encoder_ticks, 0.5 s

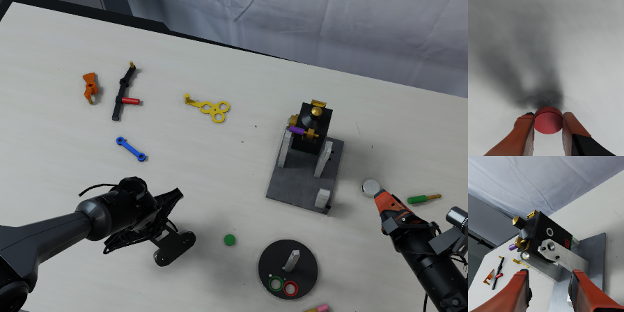R joints -12 93 -29 -59 -55 79, 375 -221 181, 80 53 -26, 17 -64 -75, 32. L joints -20 102 -48 13 40 91, 274 196 27, 12 13 -98, -80 60 -2, 22. Camera 68 -32 895, 41 10 -91, 25 -97 0
1908,3109,1714,1381,1418,2945,32,1826,3211,1499,2200,2508,3080,22

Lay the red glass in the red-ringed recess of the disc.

1908,3109,1714,1381,1418,2945,32,1734,3105,1476,2200,2664,3117,0
